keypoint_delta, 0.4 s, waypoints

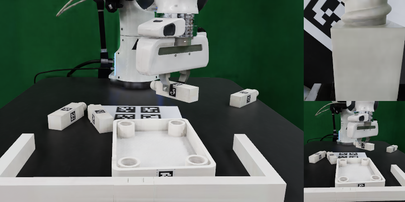R 54 158 679, 1 100 -1, 72 0 69, 30. Camera 239, 1 28 96, 100 -2 0

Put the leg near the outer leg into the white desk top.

R483503374525499504473499502
